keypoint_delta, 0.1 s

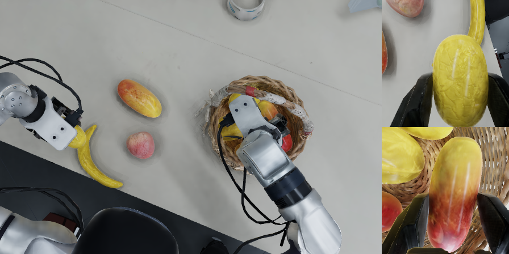R 162 825 206, 31 81 49, 75 -53 40, 41. L -242 822 189, 35 92 -17, -66 11 -75, 43. Camera 921, 0 97 24, 100 0 0

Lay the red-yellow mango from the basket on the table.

R480477468502458556438501524 L500500500528495532472505468
